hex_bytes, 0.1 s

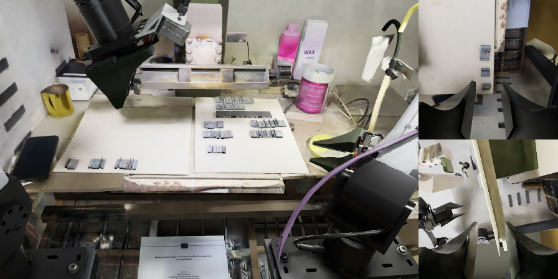R 251 414 527, -85 11 52, -1 97 -22, 35. L -129 254 456, 37 93 -1, 0 -1 -100, 34. Camera 416, 3 60 80, 100 -4 0

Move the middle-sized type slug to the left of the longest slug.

80B8017E680581A80395B800800800800800800A05
